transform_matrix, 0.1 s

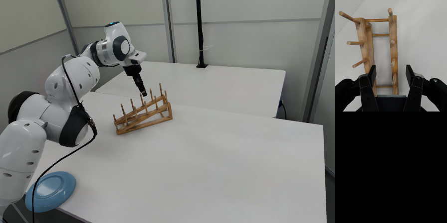R 796 70 199, 18 -10 -98, -69 -72 -6, 58. Camera -11 -626 736, 69 49 -54, 50 -85 -13
matrix: 0.703 -0.688 0.180 0.796 -0.683 -0.724 -0.097 0.070 0.197 -0.055 -0.979 0.199; gripper: 0.058

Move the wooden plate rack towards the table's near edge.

matrix: 0.733 -0.663 0.153 0.794 -0.648 -0.748 -0.139 0.070 0.207 0.003 -0.978 0.183
